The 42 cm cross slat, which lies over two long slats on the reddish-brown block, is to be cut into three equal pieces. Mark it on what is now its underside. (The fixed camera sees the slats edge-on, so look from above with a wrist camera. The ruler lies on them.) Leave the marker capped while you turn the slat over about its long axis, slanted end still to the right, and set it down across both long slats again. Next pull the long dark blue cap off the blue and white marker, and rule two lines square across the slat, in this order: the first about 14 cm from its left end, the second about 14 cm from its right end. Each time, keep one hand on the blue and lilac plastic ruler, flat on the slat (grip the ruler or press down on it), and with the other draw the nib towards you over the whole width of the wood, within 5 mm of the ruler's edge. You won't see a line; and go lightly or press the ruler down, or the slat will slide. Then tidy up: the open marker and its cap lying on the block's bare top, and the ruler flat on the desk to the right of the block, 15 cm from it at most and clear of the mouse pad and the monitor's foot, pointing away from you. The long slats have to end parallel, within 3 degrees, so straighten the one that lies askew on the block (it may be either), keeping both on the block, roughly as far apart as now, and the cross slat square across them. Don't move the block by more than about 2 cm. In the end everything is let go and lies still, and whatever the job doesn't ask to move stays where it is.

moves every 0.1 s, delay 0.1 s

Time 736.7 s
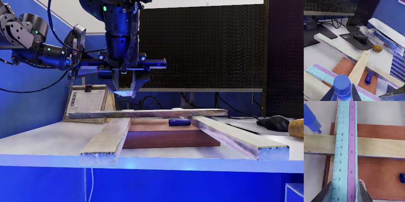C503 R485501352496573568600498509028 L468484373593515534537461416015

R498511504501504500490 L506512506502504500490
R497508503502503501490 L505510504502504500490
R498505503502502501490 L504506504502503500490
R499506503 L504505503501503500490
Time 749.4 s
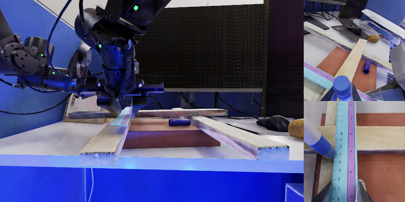C503 R485513353498571570600499504028 L473498367595514528531463413015

L500500500500500500490
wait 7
L498490500
L495479500
R509490500 L494475500
R519480500 L495474501504500500490
R532482502 L497484501503500500490
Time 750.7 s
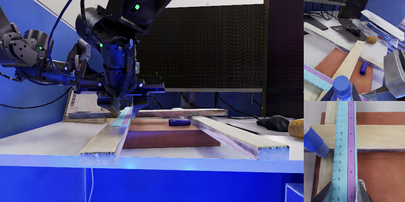C503 R487512352497573568600499505028 L472493366595515528532460414015

R539485507502502500490 L498490501503500500490
R537490509 L499492502503501499490
R536490509502502500490 L510491506504501499490
R536490509 L522491510504500500490
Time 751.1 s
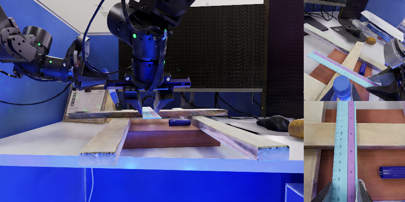C503 R501511352499575566600498504028 L472491367595515527531460414015

R535490509503501501490 L527493512504500500490
R534490509503501501490 L529493515503499500490
R533490509503501501490 L531493518503498500490
R530490508503501500490 L530492516503498499490
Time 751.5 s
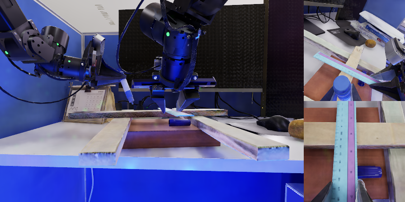C503 R514511353499576565600498503028 L484491371595516526530460413015

R519494507504501500490 L531492516503499499490
R510497507504501500490 L530492517503498499490
R507499507504501501490 L530492516503498500490
R506497505503501500490 L518494511503499500490
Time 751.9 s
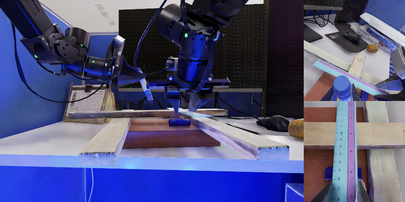C503 R519512354498575566600499504028 L497490375595516526530460413015

R505496504 L513494510503499499490
R504496504 L513494510503498499490
R504496504 L515493510503498499490
R505495504 L514492508503499499490
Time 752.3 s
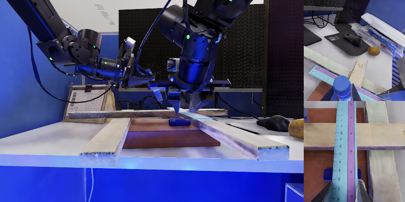C503 R519512354498575566600499504028 L502491377595516526531461413015

R504495504 L510492508
R504496503 L507493507
R503496503 L504496506
R502496502 L502499505503499499490
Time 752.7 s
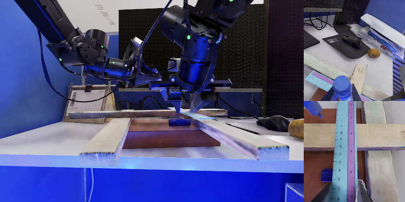C503 R520512354499575566600498503028 L505491378595516526530460413015

R500497502 L502501505503499499490
R499497501 L502499505504499499490
R499498501 L501496504504499499490
L500493504504499499490
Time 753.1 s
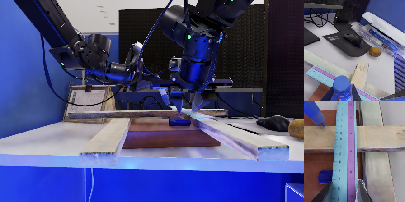C503 R521511354500575567600498502028 L506494379595517526531460414015

L500492504504499499490
L500492504504499499490
L500492504504499499490
L500492504504499499490
L500493503503499499490
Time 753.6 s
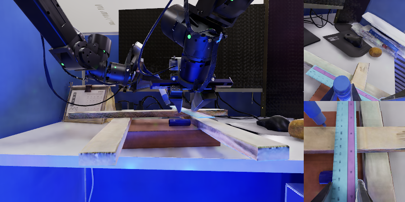C503 R521511355500574567600498502028 L506493379595516527531461413015

L500495502
L500497501
L500498501
hold
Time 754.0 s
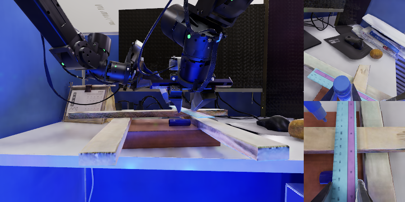C503 R520511355500574567600498503028 L506492380595515527531462413015

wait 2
R500501500
R500502500
R500503500
R501505499
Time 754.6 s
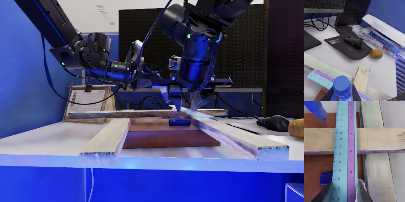C503 R520510355499574568600499503028 L506492380595515527531462413015

R501506499
R501507499
R501507499
R501508498
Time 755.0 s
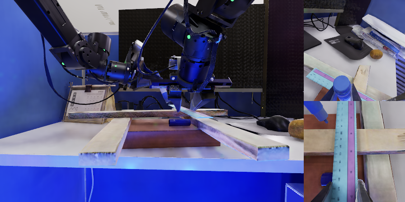C503 R520511355499573568600499502028 L506492380595515527531462413015

R502509498
R501509498
R501508499
R501508499
